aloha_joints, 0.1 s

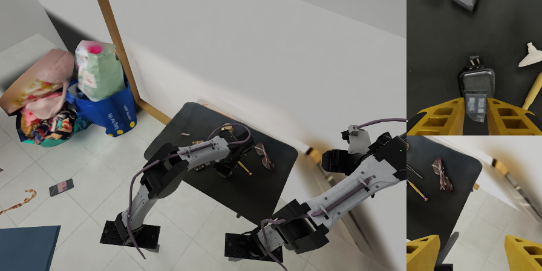R joints -54 89 109 -93 -23 -49, 224 -426 323, 48 1 -88, -1 -100 -1, 60. L joints -51 126 101 -61 0 -107, 280 -113 57, 5 -5 -100, 83 -55 7, 18. Camera -100 -32 930, 53 3 -85, 9 -100 2
[-0.881, 2.208, 1.767, -1.061, 0.007, -1.869, 0.20, -0.938, 1.545, 1.905, -1.625, -0.397, -0.856, 0.64]

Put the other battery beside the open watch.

[-0.855, 2.198, 1.752, -1.074, 0.006, -1.857, 0.12, -0.938, 1.545, 1.905, -1.625, -0.397, -0.856, 0.64]
